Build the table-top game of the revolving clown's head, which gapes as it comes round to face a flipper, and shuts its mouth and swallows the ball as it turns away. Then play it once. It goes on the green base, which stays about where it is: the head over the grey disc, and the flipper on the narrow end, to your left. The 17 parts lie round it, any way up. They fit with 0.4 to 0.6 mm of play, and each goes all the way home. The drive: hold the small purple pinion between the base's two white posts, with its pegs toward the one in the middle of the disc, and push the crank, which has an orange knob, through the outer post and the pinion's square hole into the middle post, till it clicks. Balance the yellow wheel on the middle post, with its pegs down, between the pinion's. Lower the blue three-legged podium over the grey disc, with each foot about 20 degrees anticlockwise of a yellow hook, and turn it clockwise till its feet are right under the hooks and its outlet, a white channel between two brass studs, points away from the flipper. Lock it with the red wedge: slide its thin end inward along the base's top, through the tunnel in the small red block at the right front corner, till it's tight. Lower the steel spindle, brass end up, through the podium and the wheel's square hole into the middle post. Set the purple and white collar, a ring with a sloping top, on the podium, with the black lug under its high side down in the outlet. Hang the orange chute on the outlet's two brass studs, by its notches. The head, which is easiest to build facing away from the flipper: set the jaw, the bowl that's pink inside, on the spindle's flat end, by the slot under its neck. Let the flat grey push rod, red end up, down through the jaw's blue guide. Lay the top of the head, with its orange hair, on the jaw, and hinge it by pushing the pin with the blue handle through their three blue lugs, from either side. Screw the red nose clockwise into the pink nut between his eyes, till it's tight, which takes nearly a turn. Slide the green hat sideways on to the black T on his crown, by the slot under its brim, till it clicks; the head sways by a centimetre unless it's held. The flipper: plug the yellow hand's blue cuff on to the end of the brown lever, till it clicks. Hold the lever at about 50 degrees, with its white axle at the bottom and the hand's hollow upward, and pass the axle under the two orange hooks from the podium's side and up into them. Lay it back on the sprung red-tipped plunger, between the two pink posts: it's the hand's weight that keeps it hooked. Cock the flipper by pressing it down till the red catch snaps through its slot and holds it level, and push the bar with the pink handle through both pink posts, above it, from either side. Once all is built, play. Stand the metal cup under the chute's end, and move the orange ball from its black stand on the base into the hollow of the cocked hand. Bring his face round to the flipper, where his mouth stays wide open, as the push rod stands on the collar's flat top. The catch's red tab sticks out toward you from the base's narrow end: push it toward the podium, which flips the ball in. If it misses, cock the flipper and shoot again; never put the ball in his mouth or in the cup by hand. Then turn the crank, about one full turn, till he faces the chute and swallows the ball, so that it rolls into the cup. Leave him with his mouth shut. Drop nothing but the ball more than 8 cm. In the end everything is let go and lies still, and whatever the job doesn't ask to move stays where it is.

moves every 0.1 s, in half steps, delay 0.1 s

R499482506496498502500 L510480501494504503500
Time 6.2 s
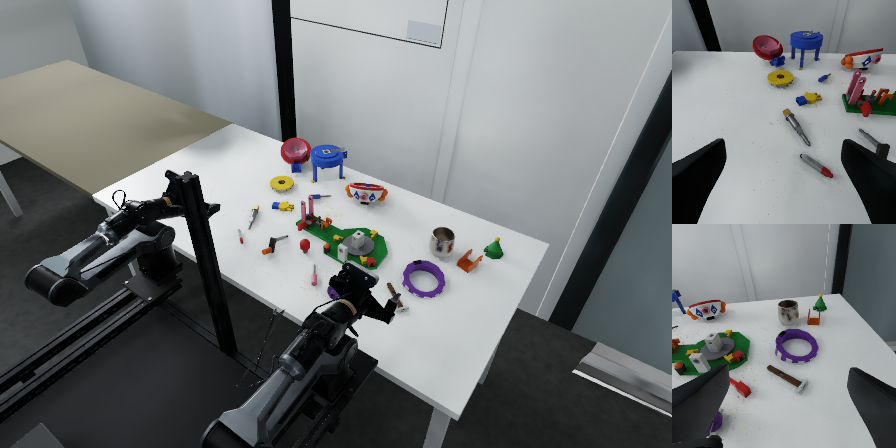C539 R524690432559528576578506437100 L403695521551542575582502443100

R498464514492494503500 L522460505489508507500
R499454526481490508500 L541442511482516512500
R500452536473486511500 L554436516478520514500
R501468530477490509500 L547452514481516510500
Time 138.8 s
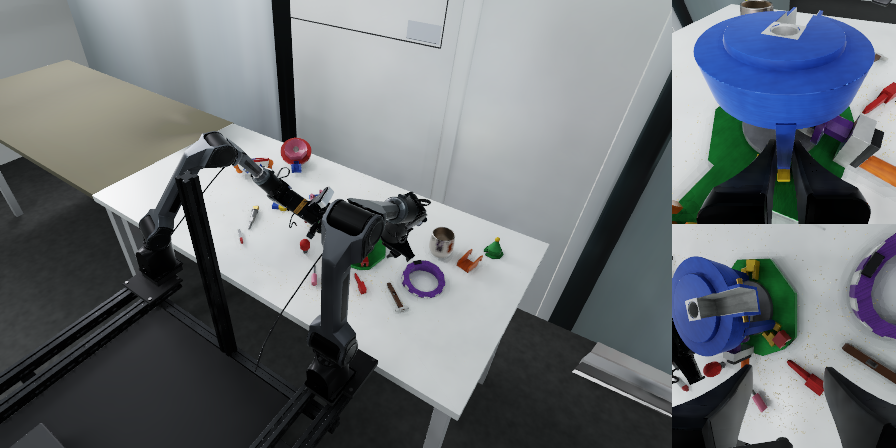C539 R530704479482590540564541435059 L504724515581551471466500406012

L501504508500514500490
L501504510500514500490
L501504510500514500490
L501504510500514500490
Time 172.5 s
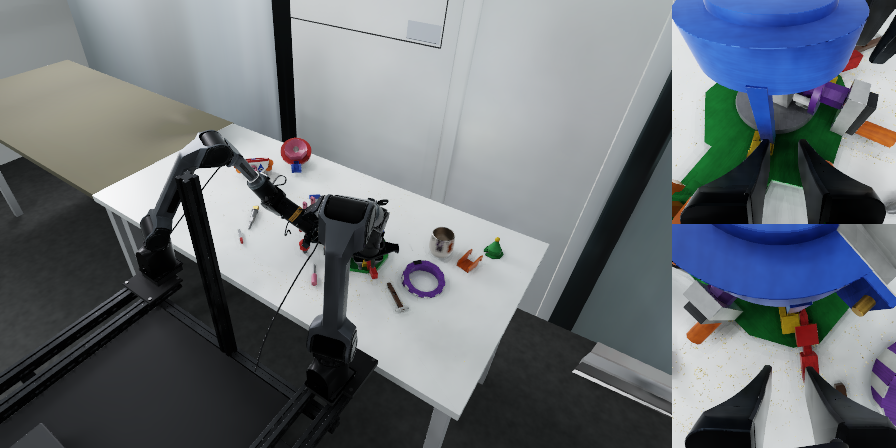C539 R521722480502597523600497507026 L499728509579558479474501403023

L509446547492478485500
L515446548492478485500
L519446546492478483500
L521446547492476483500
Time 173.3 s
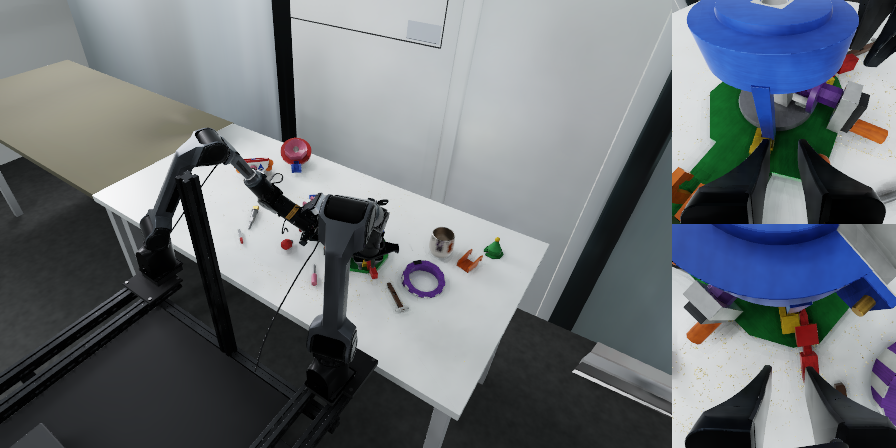C539 R521722480502597523600497507026 L498724511581555481477500403023

L515476526495486491500
L512484516497490494500
L509490509498494496500
L505494505
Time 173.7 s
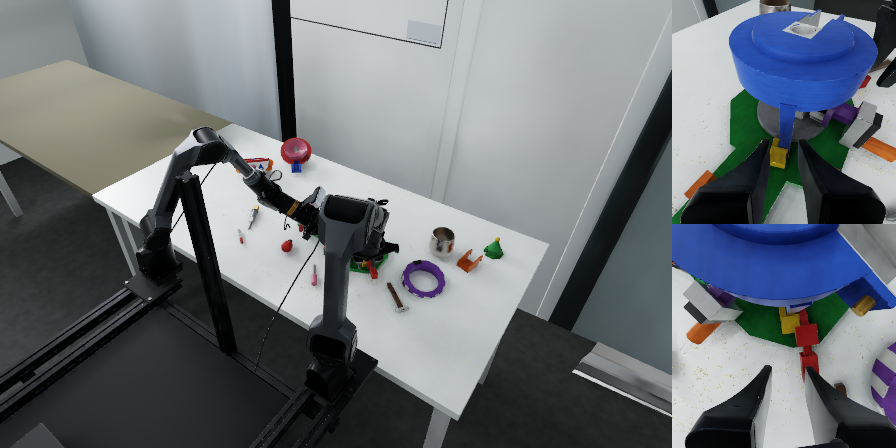C539 R521722480502597523600497507026 L499721514584552485484498401023

hold
hold
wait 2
R508504497502494500500
R517508494502488500500
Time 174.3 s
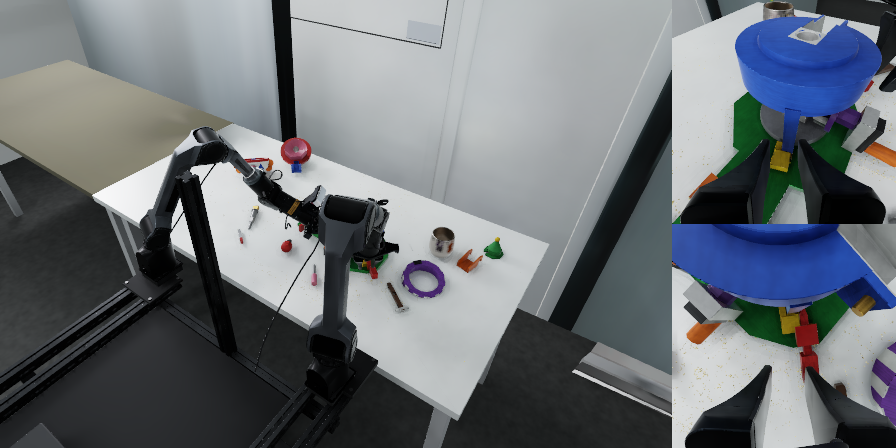C539 R521722480502597523600496508026 L500721515584552485484498401023

R527516491502480500500
R527522489502478502500
R519522490502482502500
R510524497502488502500
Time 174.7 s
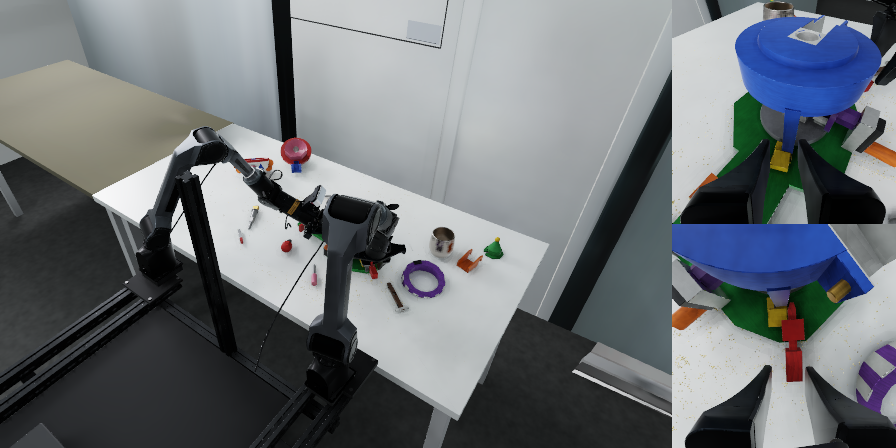C539 R526723478499597525598496518026 L500721515584552485484498401023

R504528500502494502500
R500530500
R500526498500498502500
R498524500
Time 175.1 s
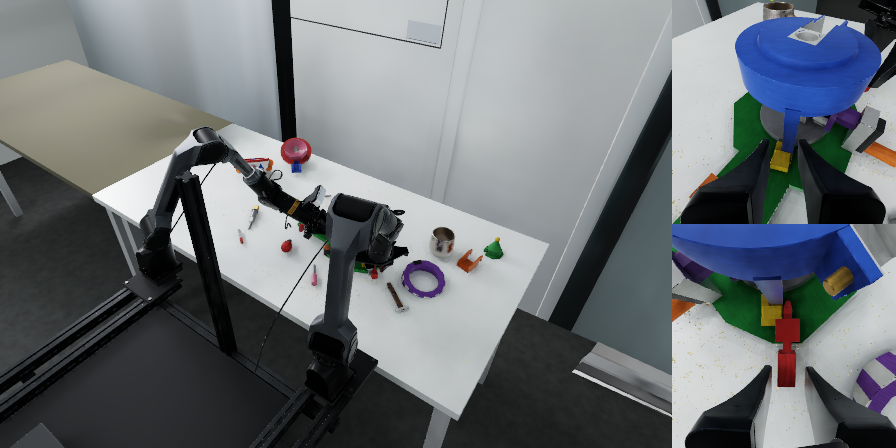C539 R527726479498597526598496521026 L500721515584552485484498401023

R496524500
R494526501
R494526501
R492520499498498502480
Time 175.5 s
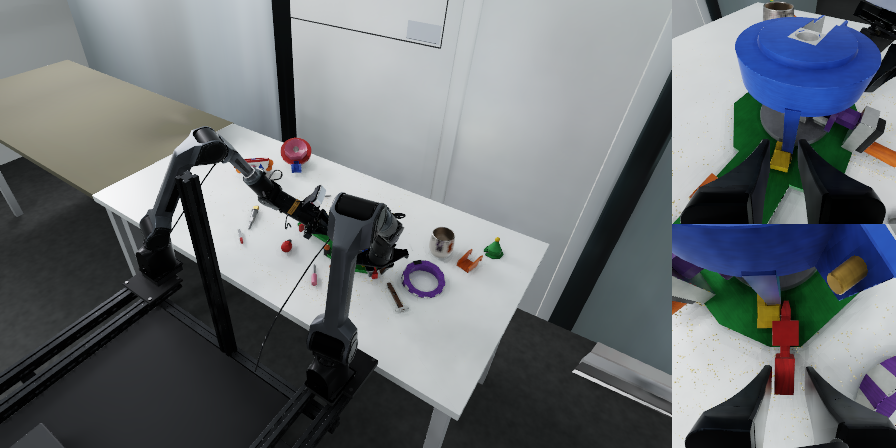C539 R527729480498597526598496521026 L500721515584552485484498401023

R492514499498498502480
R494510499500500502491
R498510498500500500492
R498510498500500500492
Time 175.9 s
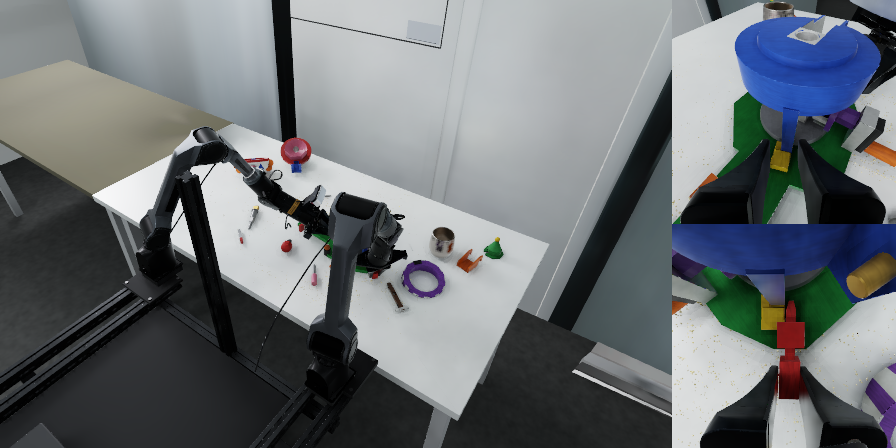C539 R526730480497597526597497523016 L500721515584552485484498401023

R498510498
R498510498
R498508498
R498508498
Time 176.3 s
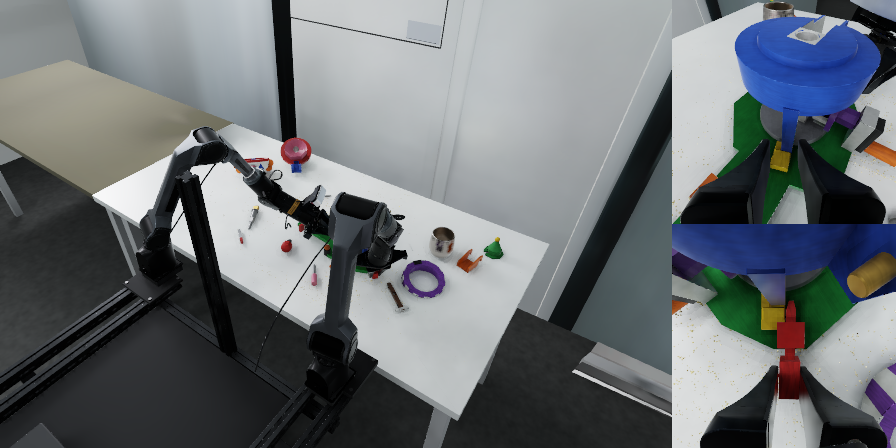C539 R526730480497597526597497523016 L500721515584552485484498401023

R498508498
R498508498
R498508498
R498508498
R498508498
R498508498
R498508498
R498508498
R498508498
R498506504
R497504510500498500490
R497504510
R498502514500496498490
R500500518502494498490
R500500518
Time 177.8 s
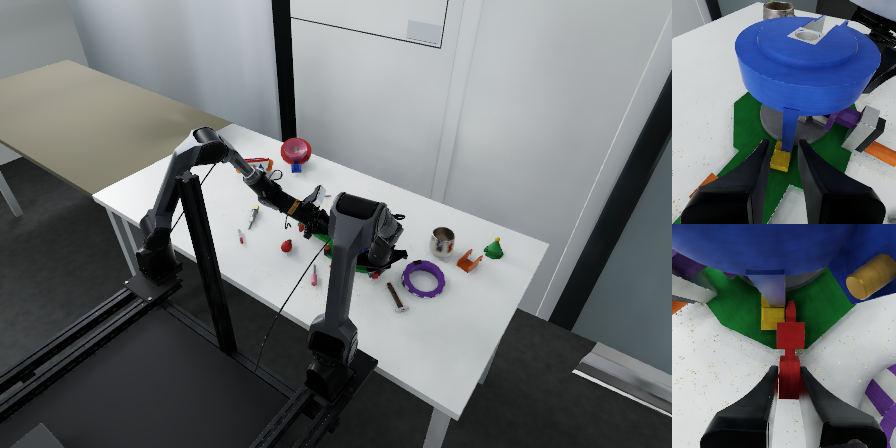C539 R526730480496597525597497523016 L500721515584552485484498401023

R500500516
R498500516
R498500516
R498500516
R498500516
R500500516
R498500516
R498500516
R500500516
R498500516
R498500516
R498500516
R498500516
R501500510502500498490
R502500504
R502500504500500500514
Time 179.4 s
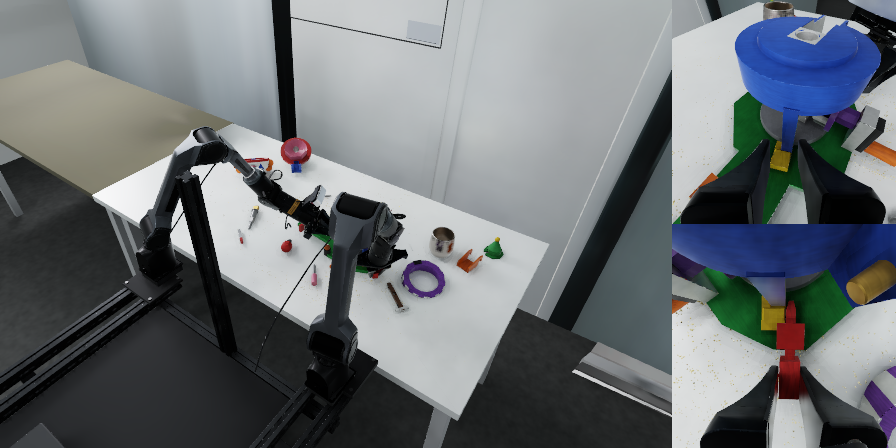C539 R527730480496597525597498524015 L500721515584552485484498401023

R502500504500500500512
R499500506502500500508
R499498506
R499496506
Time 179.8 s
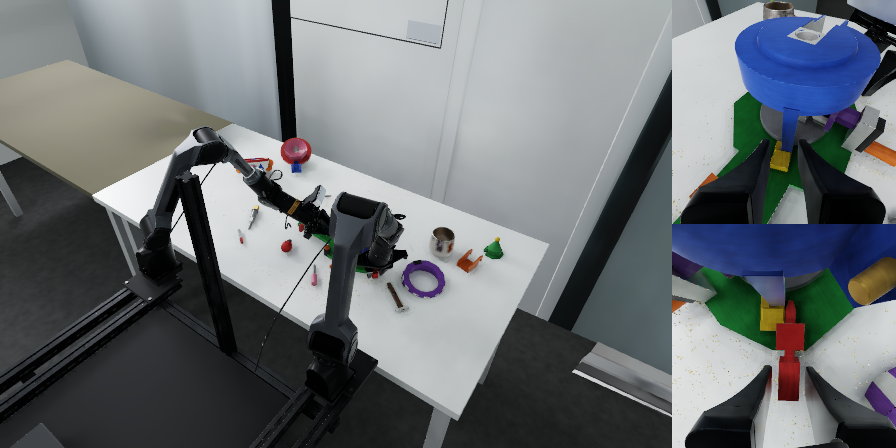C539 R527730480496597525597497524026 L500721515584552485484498401023

R498496504
R498480498
R501464494
R501450490
R504444486
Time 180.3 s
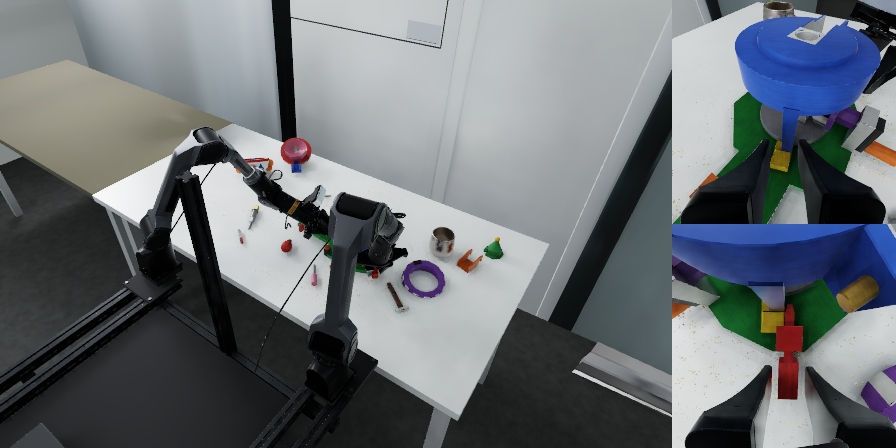C539 R526727480496596527597497525026 L500721515584552485484498401023

R504460486
R503478490
R503488492
R505492495
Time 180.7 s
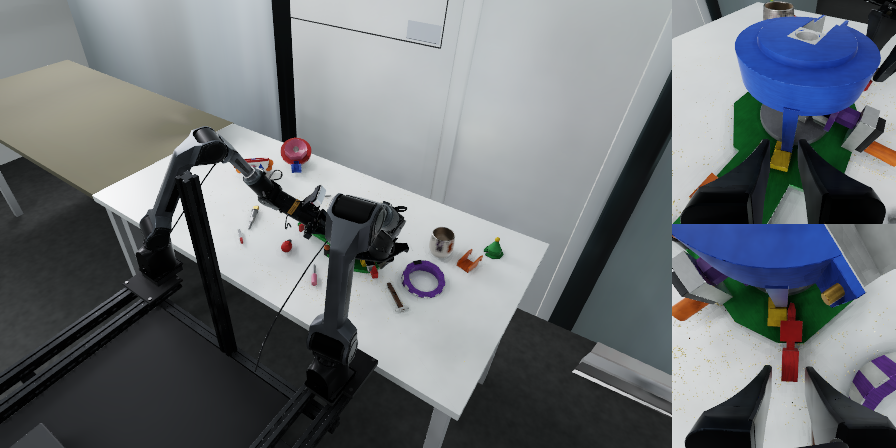C539 R526723479495596526597498525026 L500721515584552485484498401023

R505492495
R504492496
R502492496
R500496498
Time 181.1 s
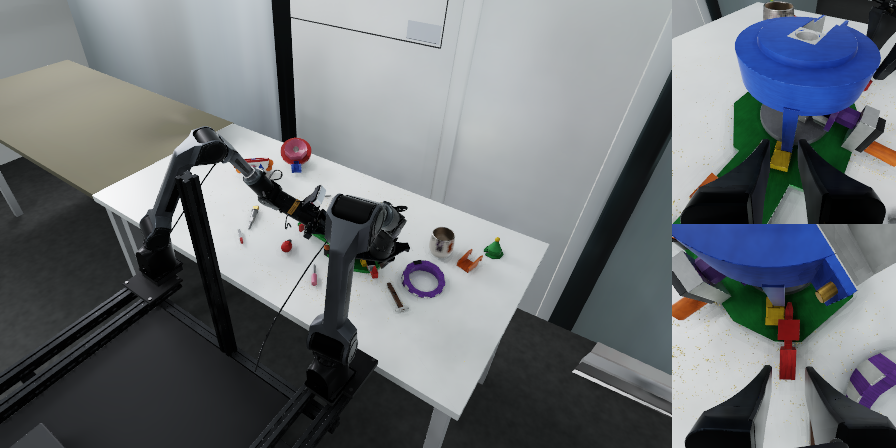C539 R527722479496596526597497525026 L500721515584552485484498401023

hold
hold
hold
L487482511500498502500
L475462521502494502500
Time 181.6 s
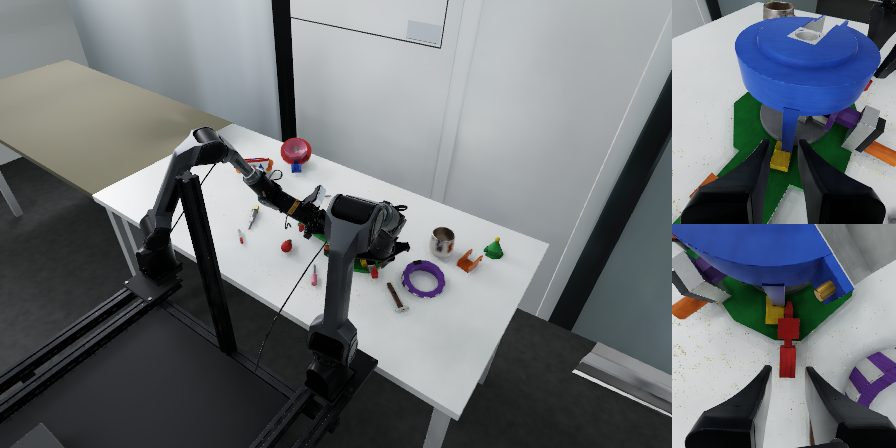C539 R527722479496596526597497524026 L500720515584552485483499401023

L470460547504484502500
L470472565505476507500
L474484571505472509500
L473488575503468508500
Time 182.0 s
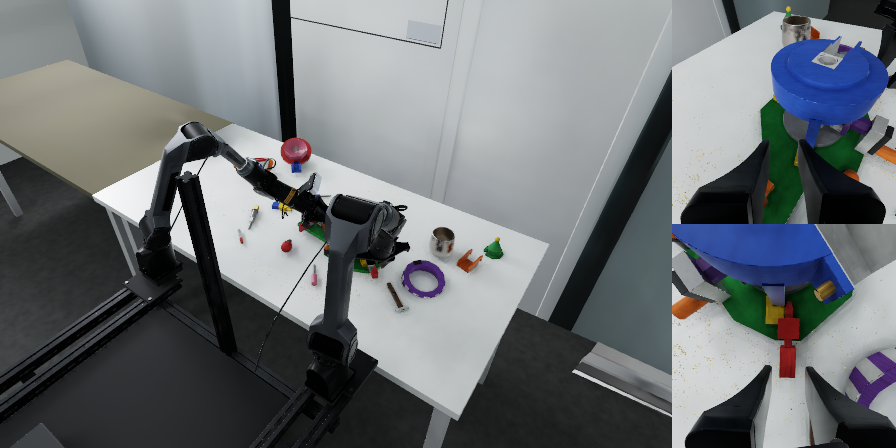C539 R527722479496596526597497524026 L496712525585553496493505400023

L475488580503466506500
L479486578504468504500
L476486582503466506500
L476482584504466504500
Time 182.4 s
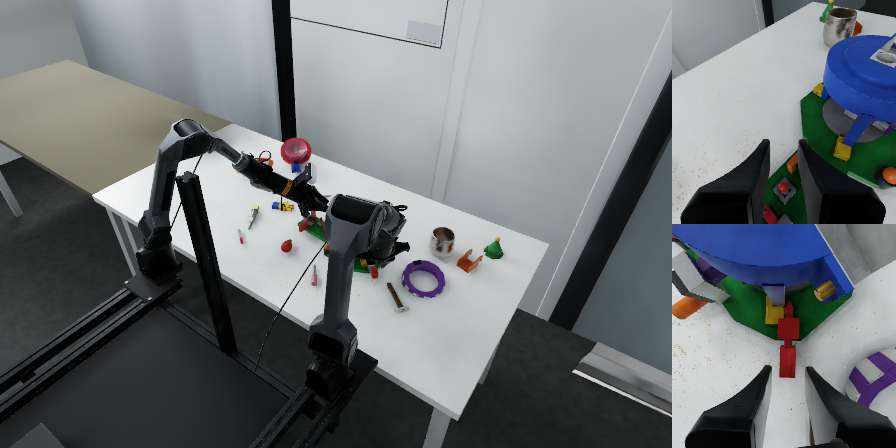C539 R527722479496596526597497524026 L492710537582556512509508401023

L477482578504468504500
L473484577502466504500
L467484579501464506500
L468486571501468506500
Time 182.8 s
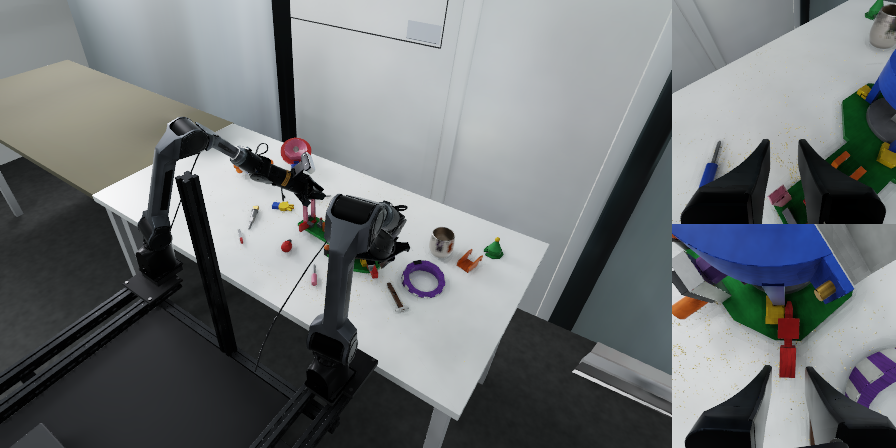C539 R527722479496596526597497524026 L488708550576558528527511404023

L463486572499466506500
L459486572499464506500
L463488562499468506500
L455490561497468508519
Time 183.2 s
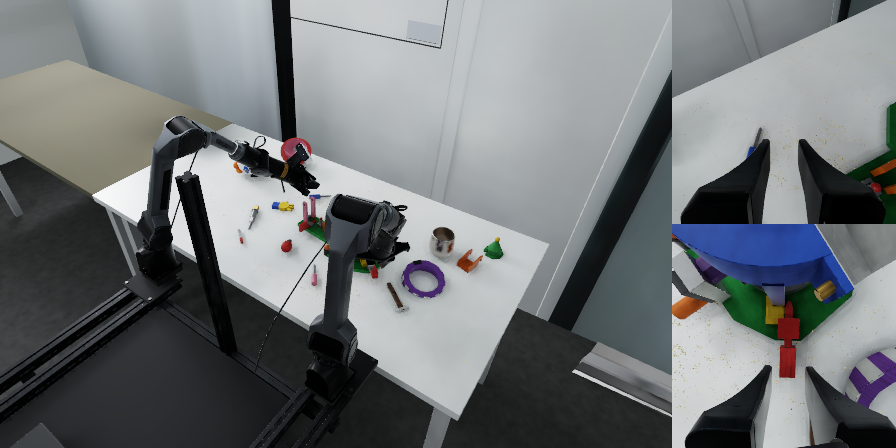C539 R527722479496596526597497524026 L482706562567561542543514411023

L448492562495464507519
L454492551493470505509
L448496550491466507500
L440498551489464509500
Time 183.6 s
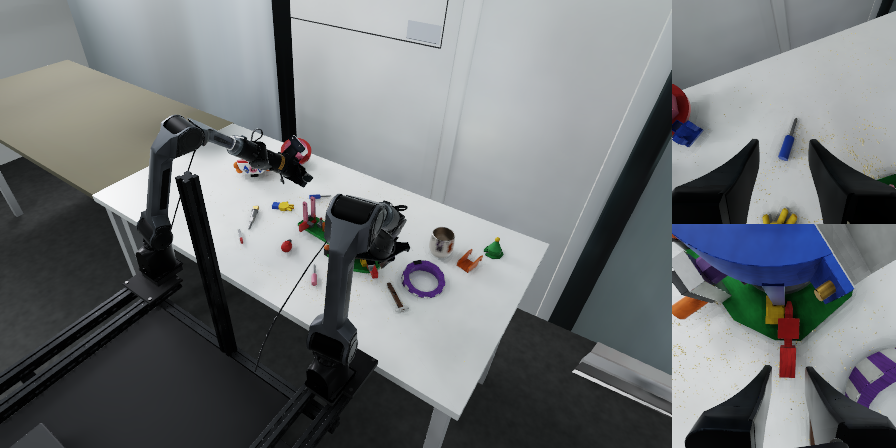C539 R527722479496596526597497524026 L474704571556565551556516419042

L451500539489470505500
L445504536485468506500
L437506537483466508500
L428512534479462510500
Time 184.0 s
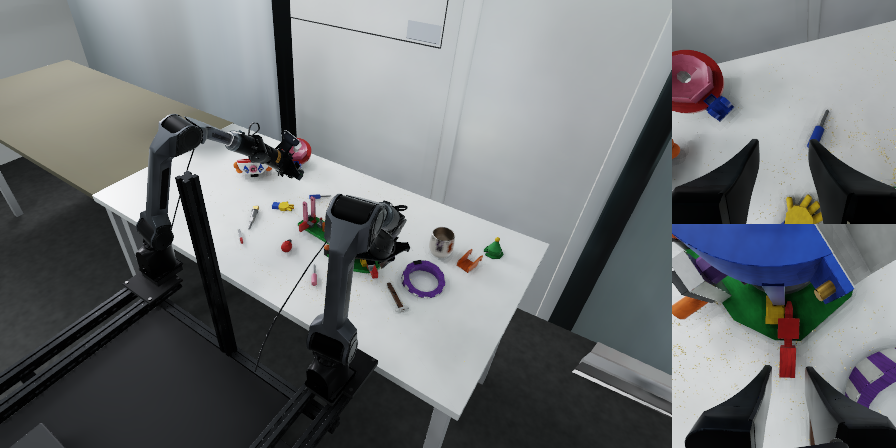C539 R527722479496596526597497524026 L465704578543571556570514430042

L420518529475460511500
L422524517473460511500
L425528507469462510500
L430534496467464510500
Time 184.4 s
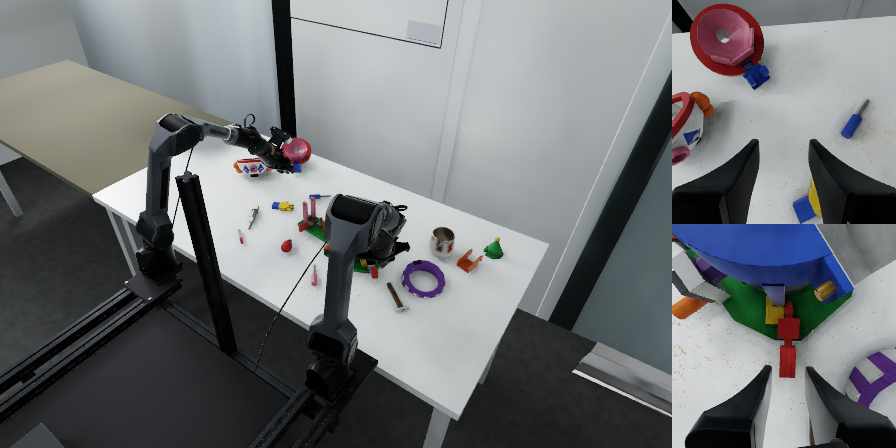C539 R527722479496596526597497524026 L452706582526580554583510445042

L433538488463466510500
L438546479461470510500
L443548473459472509500
L450546466457474507500
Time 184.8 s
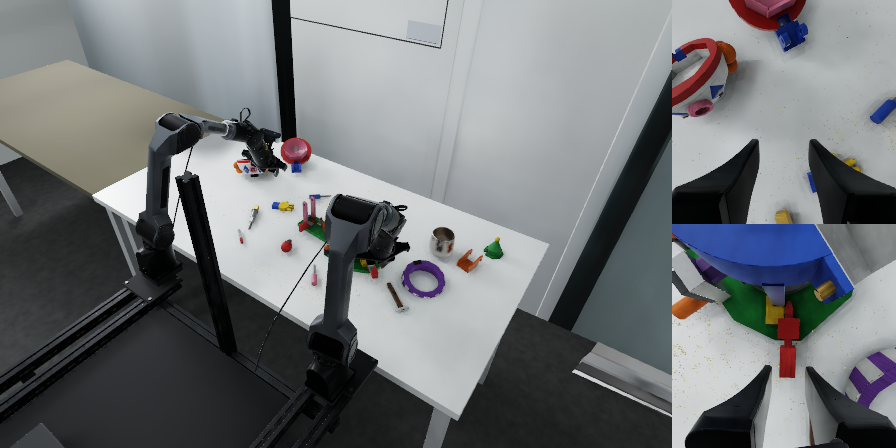C539 R527722479496596526597497524026 L441711580513590541591506459042

L454544460455474505500
L461542453455476503500
L466540450453478503500
L472536444452480500500
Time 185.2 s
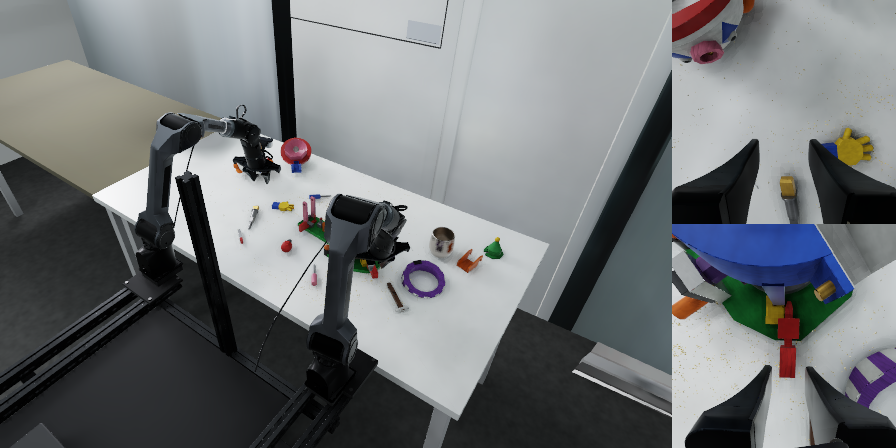C539 R527722479496596526597497524026 L434716574506598520596500472042

L478530445454482499500
L487524458466488498500
L492518461470492497500
L496516463470492497500
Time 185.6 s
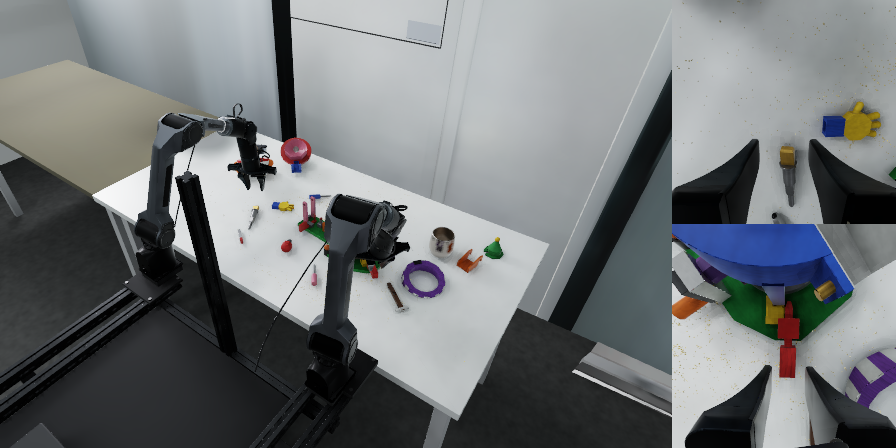C539 R527722479496596526597497524026 L431719567507600502598494480042

L498516466472492497500
L498514468474494497500
L499516474480496498500
L501518476482496498500
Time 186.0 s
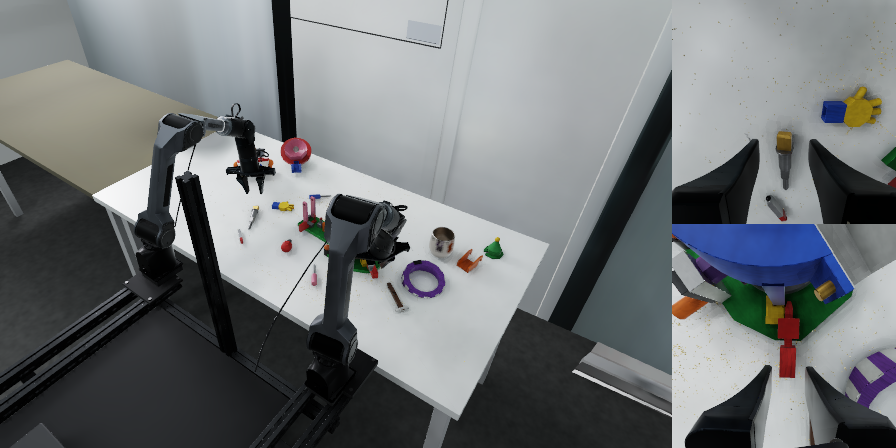C539 R527722479496596526597497524026 L430719563509599491598490485042

L501520478484496498500
L501520478484496498500
L501518478484496498500
L500516482488498499500
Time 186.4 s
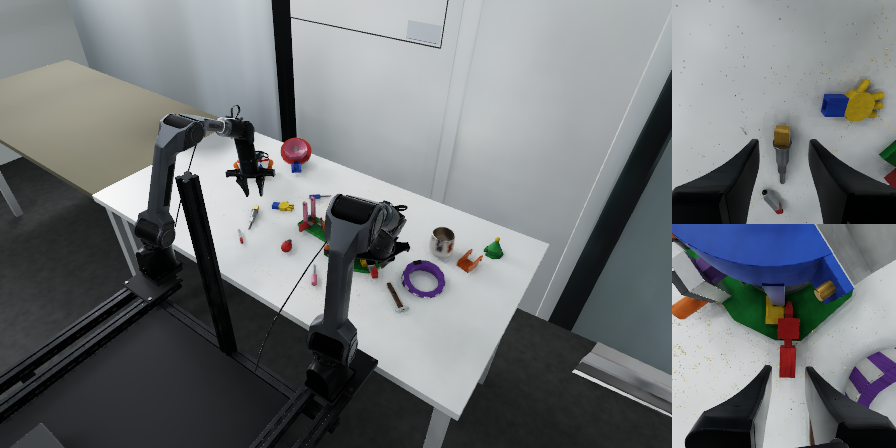C539 R527722479496596526597497524026 L430721561510598485598488487042

L500512486490498499500
L499512488492500501500
L499512488494500501500
L499512490494500501500
